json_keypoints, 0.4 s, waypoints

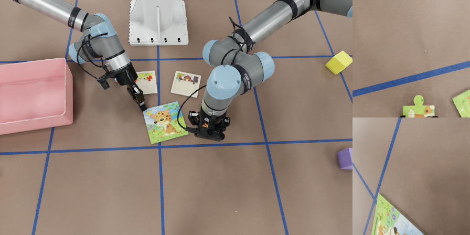R 444 -68 18, 60 38 -71, -60 -37 -71, 0. L 547 157 45, 0 0 -100, -24 -97 0, 38. Camera 849 2 815, -41 6 -91, 6 100 4
{"right": {"points": [371.8, -113.7, 102.3, 449.7, -64.6, 24.8, 437.5, -72.2, 10.4]}, "left": {"points": [546.7, 156.5, 164.5, 540.1, 128.7, 44.4, 554.2, 185.1, 44.6]}}

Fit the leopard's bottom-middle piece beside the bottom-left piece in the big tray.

{"right": {"points": [371.7, -113.8, 102.4, 449.5, -64.8, 24.6, 437.5, -72.3, 10.5]}, "left": {"points": [545.2, 80.8, 152.7, 538.2, 74.4, 32.6, 553.4, 87.4, 32.7]}}
